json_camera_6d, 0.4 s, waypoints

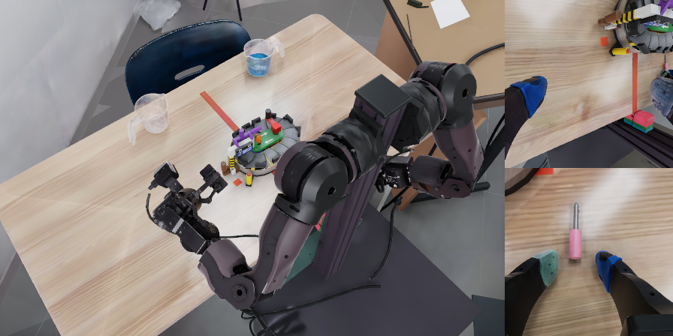R 214 -21 1306, -33 -12 94, 86 -44 25, 33. L -117 56 1088, 18 -14 97, 72 -66 -23, 93. Camera 1105, 0 -53 -85
{"right": {"position": [0.214, -0.021, 1.306], "rotation": [-0.379, -0.892, -0.245, 0.865, -0.436, 0.250], "gripper": 0.033}, "left": {"position": [-0.117, 0.056, 1.088], "rotation": [-0.676, -0.737, 0.014, 0.716, -0.661, -0.226], "gripper": 0.093}}

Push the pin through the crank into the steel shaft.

{"right": {"position": [0.211, -0.023, 1.308], "rotation": [-0.374, -0.897, -0.234, 0.868, -0.428, 0.253], "gripper": 0.000}, "left": {"position": [-0.118, 0.056, 1.088], "rotation": [-0.673, -0.739, 0.012, 0.719, -0.658, -0.224], "gripper": 0.093}}
